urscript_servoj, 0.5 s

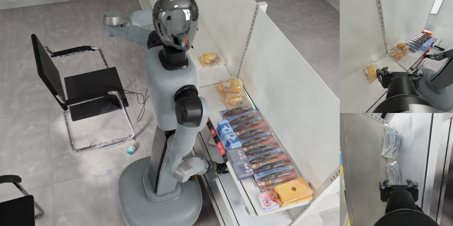R joints -78 82 -5 52 117 18 -22, 352 -124 -250, 82 4 -57, -57 2 -82, 81. L joints 150 -39 -99 -98 -42 2 67, 260 503 212, 53 -52 -67, -70 -72 -1, 102. Camera -308 -945 1432, 19 62 -76, 96 -29 0
servoj([-1.3641, 1.4302, -0.0855, 0.9121, 2.0415, 0.3187, -0.3851]) # right
rq_move(53) # right
servoj([2.6153, -0.6825, -1.7224, -1.7072, -0.7353, 0.0305, 1.1683]) # left
rq_move(0) # left

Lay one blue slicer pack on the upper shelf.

servoj([-1.3094, 1.4275, -0.1565, 0.8400, 2.1311, 0.3231, -0.4274]) # right
rq_move(123) # right
